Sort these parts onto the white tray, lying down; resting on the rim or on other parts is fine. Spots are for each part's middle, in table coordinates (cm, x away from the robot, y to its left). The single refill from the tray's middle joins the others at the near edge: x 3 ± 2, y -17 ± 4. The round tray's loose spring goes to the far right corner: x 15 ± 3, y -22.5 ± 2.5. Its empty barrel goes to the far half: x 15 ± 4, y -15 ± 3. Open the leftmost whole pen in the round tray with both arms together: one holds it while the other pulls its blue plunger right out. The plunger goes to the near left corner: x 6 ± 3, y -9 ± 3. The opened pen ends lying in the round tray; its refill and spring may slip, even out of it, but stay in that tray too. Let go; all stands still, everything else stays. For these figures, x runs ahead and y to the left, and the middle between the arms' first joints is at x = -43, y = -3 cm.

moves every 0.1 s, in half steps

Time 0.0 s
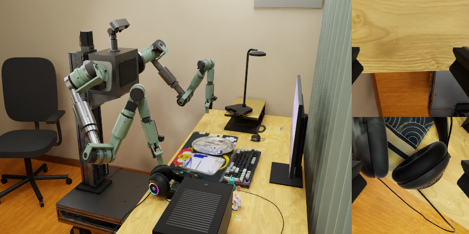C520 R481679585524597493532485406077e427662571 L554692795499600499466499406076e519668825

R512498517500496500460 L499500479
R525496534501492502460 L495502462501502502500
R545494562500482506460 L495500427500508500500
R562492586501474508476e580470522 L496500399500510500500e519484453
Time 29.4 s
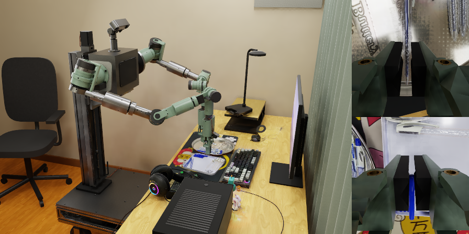C520 R543704664503600500459501409004e475641631 L541709716501600498440499420007e546626794

R483548487e480528505 L501524497
R488540496e477532508 L502520499
R494530500 L500514500e492518501
R497518503 L500508500e494514500
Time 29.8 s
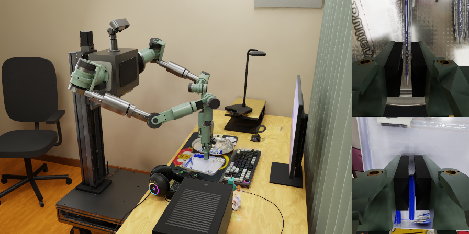C520 R541712662500600500460500409004e472645632 L541713715501600500441500419007e544628792

R499514503
R498508501
hold
hold
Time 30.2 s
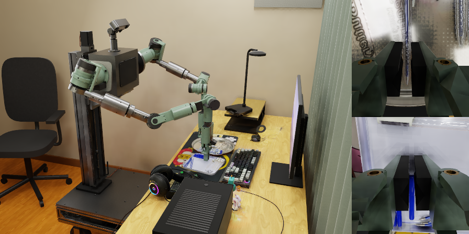C520 R541713662500600500460500409004e472646632 L541713715501600500441500419007e544628792

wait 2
R501498502500500500520 L500498500500500500525
R500498500500500500520 L500498500500500500525
R500480500500500500517 L500480500500500500522
R500462500 L500462500500500500506
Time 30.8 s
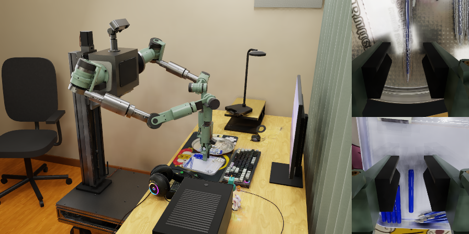C520 R540711662500600500460500408023e472645631 L541711715501600500441501419030e545627793

R498436477 L506438517
R495418457 L511420536
R490428425 L523426566
R484444402e493508445 L531440587
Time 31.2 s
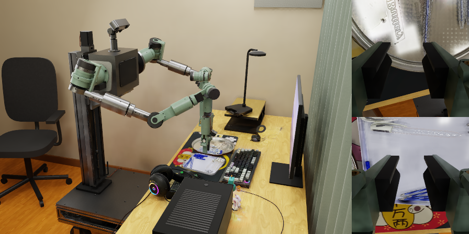C520 R539696652500600500461501408023e474643624 L544696725501600499441500419030e549621801

R483458392e488512443 L533454594e516498588
R483464393 L532462595e510504588
R486474420 L522474573
R491482444 L516480552
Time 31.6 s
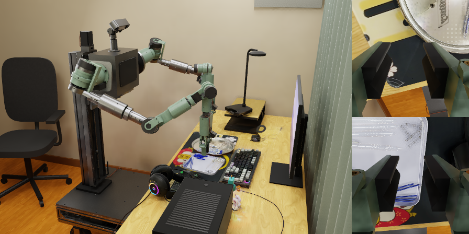C520 R536689632500600500460500408023e473643613 L550689742501600500442501419030e552620817

R495492474 L506490523
R498498494 L503498508
hold
hold
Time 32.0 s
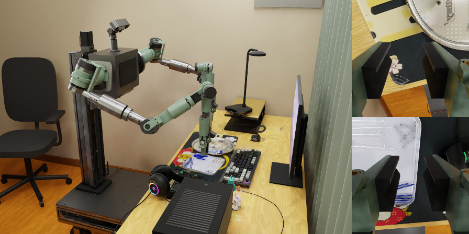C520 R535689630500600500460500408023e472643611 L550688744501600500442501419030e552620819

hold
hold
hold
hold
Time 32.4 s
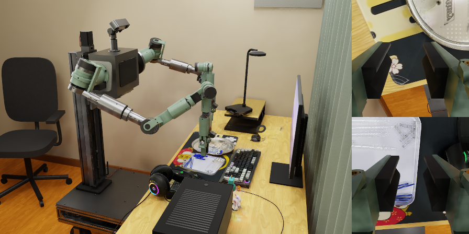C520 R535689630500600500460500408023e472643611 L550688744501600500442501419030e552620819

hold
hold
hold
hold
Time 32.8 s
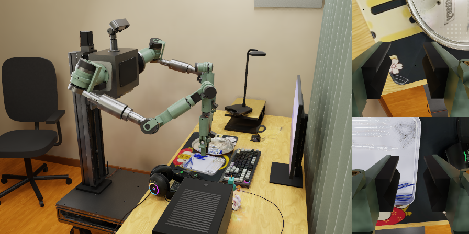C520 R535689630500600500460500408023e472643611 L550688744501600500442501419030e552620819

hold
hold
hold
hold
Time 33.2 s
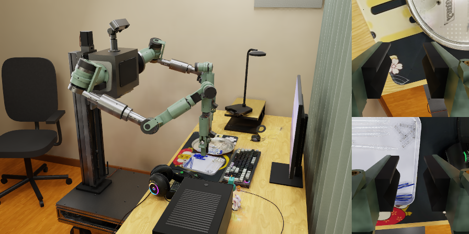C520 R535689630500600500460500408023e472643611 L550688744501600500442501419030e552620819

done
